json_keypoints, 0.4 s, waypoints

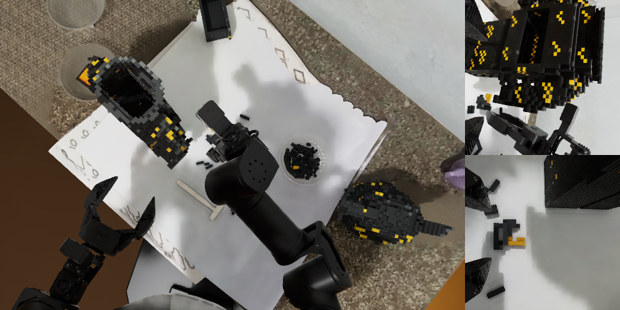R 438 77 65, 15 31 -94, 89 -45 -1, 60. L 262 218 211, 94 -17 -28, -17 -98 2, 92. Camera 292 0 1112, 11 4 -99, 31 -95 0
{"right": {"points": [420.0, 39.9, 177.1, 402.2, 95.1, 64.7, 473.8, 59.2, 64.3]}, "left": {"points": [148.7, 238.6, 245.4, 252.0, 162.5, 212.5, 271.6, 273.1, 210.0]}}

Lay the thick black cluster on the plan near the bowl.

{"right": {"points": [426.7, 48.8, 137.5, 408.9, 104.0, 25.1, 480.5, 68.2, 24.7]}}
